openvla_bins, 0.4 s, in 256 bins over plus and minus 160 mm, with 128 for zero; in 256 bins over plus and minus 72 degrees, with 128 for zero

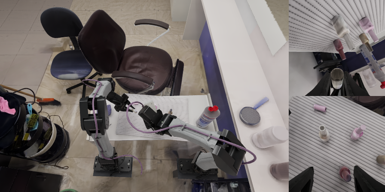R 37 114 889, -15 -8 99, 92 -38 11, 50. L -72 77 929, 72 51 48, 57 -82 1, 16. Camera 974, -2 -48 -88

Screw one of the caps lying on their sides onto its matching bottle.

123 125 124 144 124 104 143 130 122 125 127 129 123 0
